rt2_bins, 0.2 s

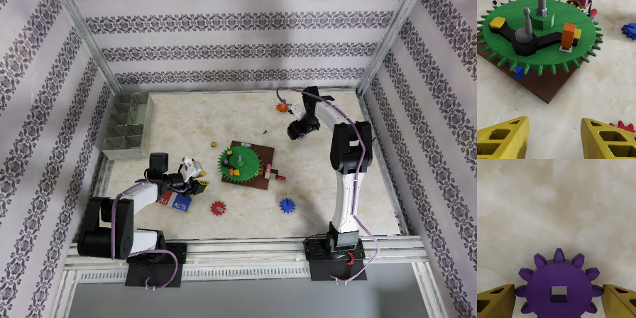R 477 -244 36, 22 12 -97, 46 -89 0, 60. L 244 144 84, 29 -84 -46, -93 -37 9, 36. Camera -177 22 957, 50 0 -87, -2 -100 -1

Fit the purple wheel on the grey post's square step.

0 128 129 129 128 128 128 122 128 128 128 128 128 128 158
